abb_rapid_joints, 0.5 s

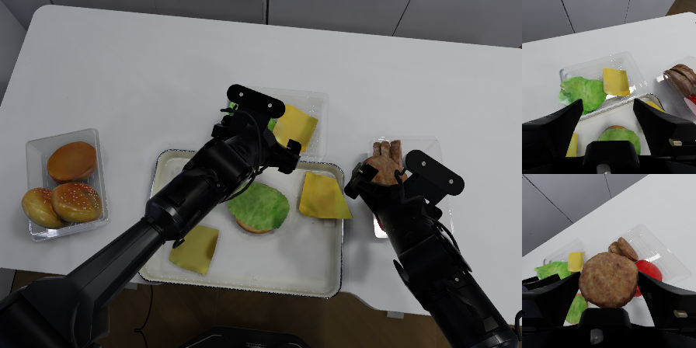R joints 29 83 -59 -27 35 72, 365 -171 155, 66 2 -75, -33 -89 -31, 95. L joints -34 108 -90 10 38 -23, 442 25 125, 57 -22 -79, -31 -95 4, 86. Camera 156 11 759, 33 3 -95, 11 -99 1
T_ROB_R: MoveAbsJ [29.2,83.4,-59.3,-27.3,35.2,71.8], vmax, fine, tool0;
T_ROB_R: g_MoveTo 94.9;
T_ROB_L: MoveAbsJ [-34.2,108.5,-90.1,9.7,37.8,-22.9], vmax, fine, tool0;
T_ROB_L: g_MoveTo 86.0;

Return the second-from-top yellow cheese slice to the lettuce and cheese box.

T_ROB_R: MoveAbsJ [41.1,84.5,-56.2,-42.2,34.6,80.6], vmax, fine, tool0;
T_ROB_R: g_MoveTo 91.8;
T_ROB_L: MoveAbsJ [-29.0,94.2,-68.0,2.9,28.4,-14.8], vmax, fine, tool0;
T_ROB_L: g_MoveTo 85.4;
